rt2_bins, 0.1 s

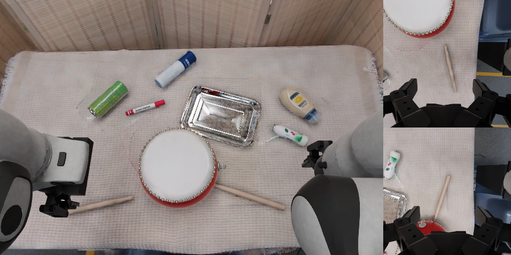R 330 -241 298, -2 1 -100, -100 -1 2, 85. L 329 249 305, 1 -1 -100, -100 -1 -1, 85. Camera 225 -9 871, 38 3 -92, 3 -100 -2

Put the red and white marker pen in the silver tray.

0 128 128 128 128 128 128 0 134 127 125 128 128 130 0
